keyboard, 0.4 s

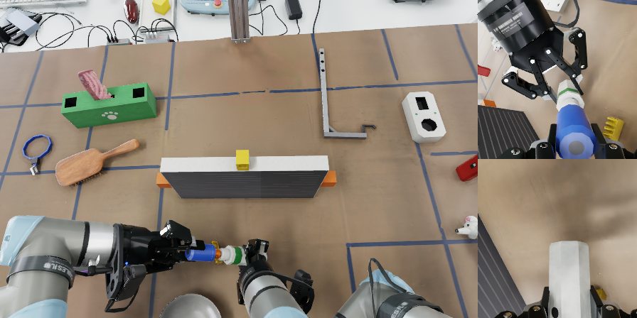R -29 734 81, -24 86 46, -30 38 -87, 39. L -130 657 85, 77 64 1, -55 67 -50, 36. Camera 813, -5 91 41, 100 6 0

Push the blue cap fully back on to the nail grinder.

R> x39 L> d12 f9 x35
